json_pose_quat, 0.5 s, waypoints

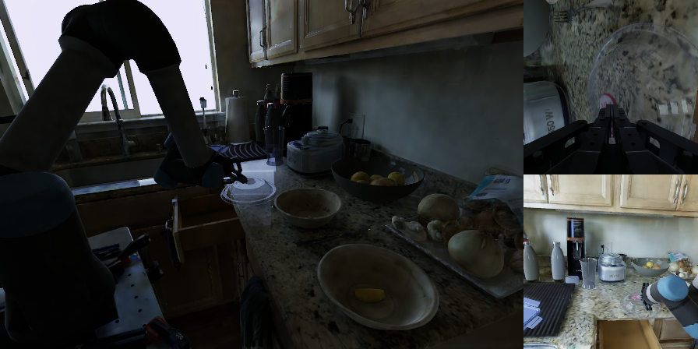R 545 295 59, 73 -24 -64, -61 20 -77, 1. Camera 98 -480 424, 53 77 -37, 81 -58 -4
{"arm": {"position": [0.545, 0.295, 0.059], "rotation": [0.248, -0.532, 0.733, -0.344], "gripper": 0.001}}

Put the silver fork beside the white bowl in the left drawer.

{"arm": {"position": [0.545, 0.263, 0.103], "rotation": [0.233, -0.565, 0.704, -0.362], "gripper": 0.000}}
